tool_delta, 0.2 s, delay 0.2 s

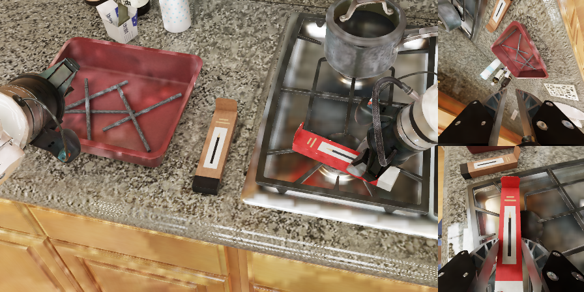R 185 790 551, -43 87 26, 51 -1 86, 37. L -270 550 532, -3 61 79, -76 50 -41, 17. Camera 839, -6 79 60, 100 7 0

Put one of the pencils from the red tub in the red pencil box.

R525493485492511497487 L502507523494495475501
